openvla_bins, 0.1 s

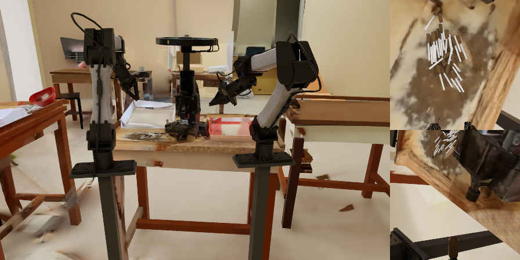R 68 -108 1119, -80 49 36, 60 69 40, 1. L -257 -142 1196, 47 86 22, 33 6 -94, 15. Camera 413, 0 -95 -31

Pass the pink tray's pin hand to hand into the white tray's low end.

123 123 123 132 121 135 0 133 126 121 123 122 116 44
